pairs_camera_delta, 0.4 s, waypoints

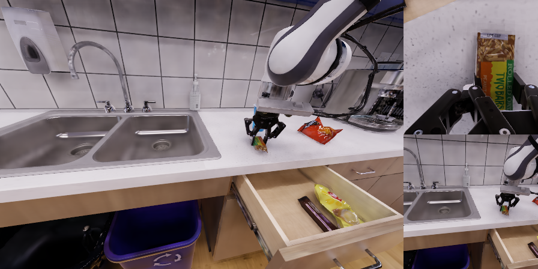R 217 32 489, -6 89 45, -98 -13 12, 39. Camera 441, 5 -89 -46

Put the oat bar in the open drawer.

position x=+3 y=-1 z=-2 rotation rx=+0.1 ry=+0.7 rz=-0.2 grip=-15
